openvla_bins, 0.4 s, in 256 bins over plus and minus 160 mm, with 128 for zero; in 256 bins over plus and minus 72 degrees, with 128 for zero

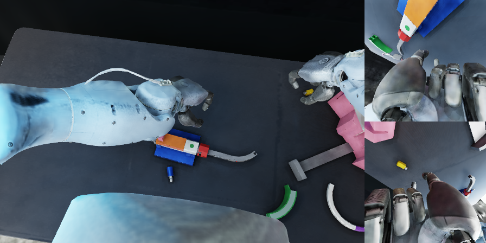R 328 -80 793, 7 40 92, 21 89 -40, 32, tips -54 -73 198, -51 -112 199, -27 -76 98, -7 -80 92, 11 -87 83. L 52 -19 761, 23 43 87, 28 -89 37, 28, tips -48 78 197, -47 114 197, -22 76 100, -3 78 94, 16 85 83. Camera 773, 0 -33 -94

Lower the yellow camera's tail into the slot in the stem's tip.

154 115 134 137 130 118 85 128 128 128 128 128 128 128 128 128 128 128 128 128 128 128 128 128 128 128 128 128 78 128 128 128 128 128 128 128 128 128 128 128 128 128 128 128
